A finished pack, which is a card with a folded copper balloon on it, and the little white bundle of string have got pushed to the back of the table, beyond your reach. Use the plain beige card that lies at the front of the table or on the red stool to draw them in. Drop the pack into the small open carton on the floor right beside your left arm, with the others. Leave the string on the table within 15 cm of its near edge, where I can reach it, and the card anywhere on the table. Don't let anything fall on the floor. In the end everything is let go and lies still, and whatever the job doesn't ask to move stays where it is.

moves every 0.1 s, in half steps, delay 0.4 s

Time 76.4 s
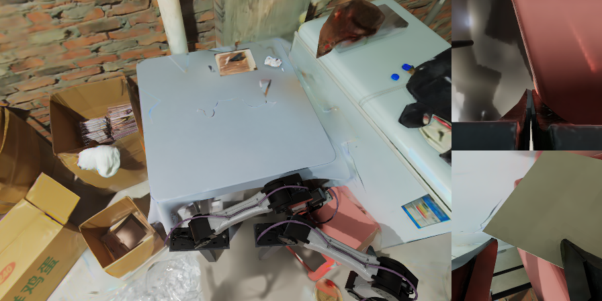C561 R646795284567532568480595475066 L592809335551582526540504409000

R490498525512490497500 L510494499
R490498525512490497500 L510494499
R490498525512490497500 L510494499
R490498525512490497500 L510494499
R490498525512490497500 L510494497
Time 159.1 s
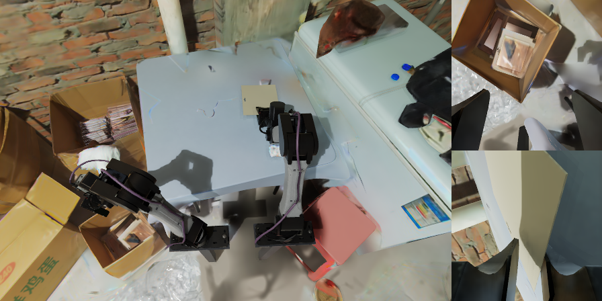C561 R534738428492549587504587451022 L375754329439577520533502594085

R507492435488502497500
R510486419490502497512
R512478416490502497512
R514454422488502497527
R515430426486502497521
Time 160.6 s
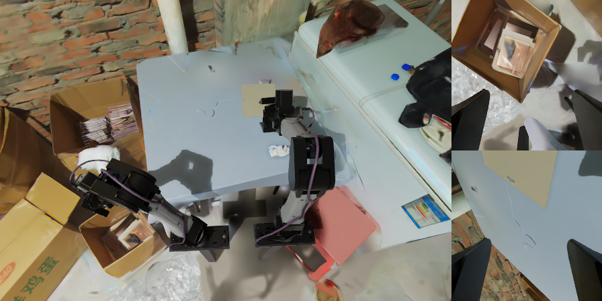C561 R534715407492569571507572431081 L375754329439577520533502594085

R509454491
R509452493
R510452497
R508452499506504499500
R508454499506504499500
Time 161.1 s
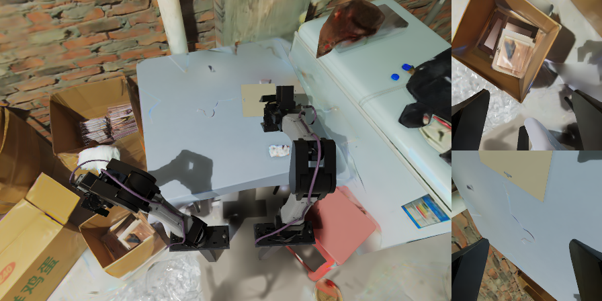C561 R534712405492573568507568427084 L375754329439577520533502594085

R508456499506504499500
R510454499506504499500
R510454499506504499500
R508460501506504499500
R508478499
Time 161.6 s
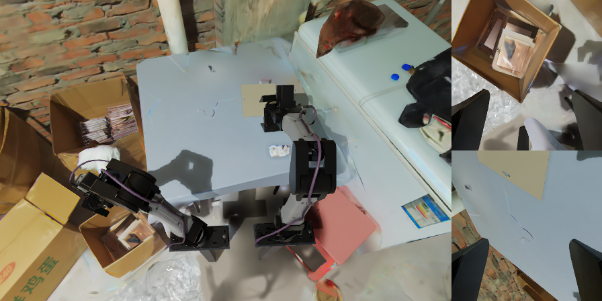C561 R534712405492574567508567426084 L375754329439577520533502594085

R506498499
R506508497
R506506499
R504504502
R502504504
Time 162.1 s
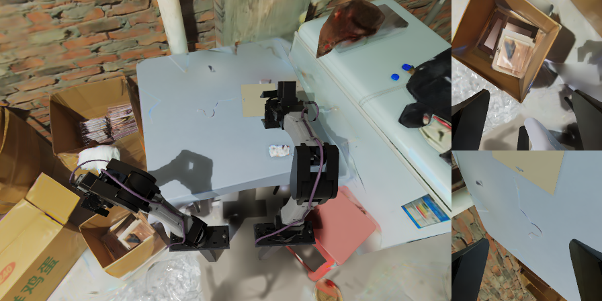C561 R534705405492571570507570429084 L375754329439577520533502594085

R502504502
R502504502
R502504502
R502504502
R502504502
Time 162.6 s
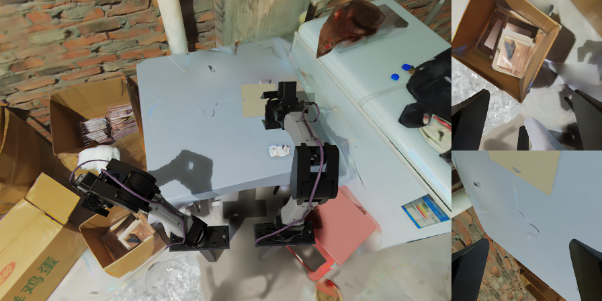C561 R535705404492572569507569428084 L375754329439577520533502594085

R502504502
R500502502
hold
hold
hold
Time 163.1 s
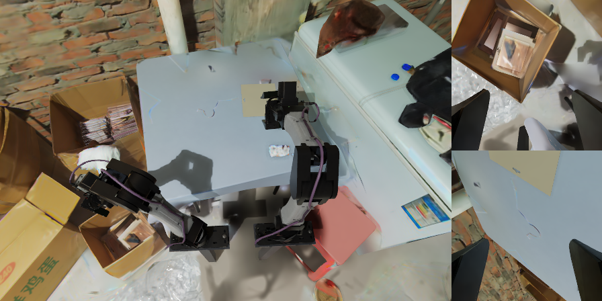C561 R535705404492572569507569428084 L375754329439577520533502594085

hold
hold
hold
hold
hold
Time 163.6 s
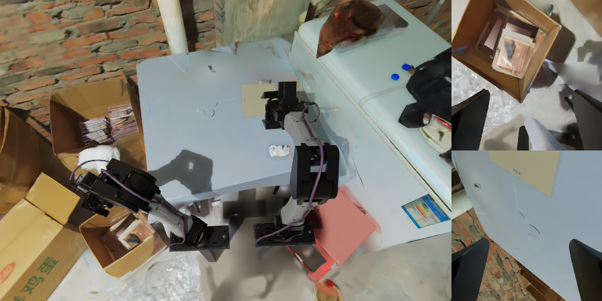C561 R535705404493572569507569428084 L375754329439577520533502594085

done
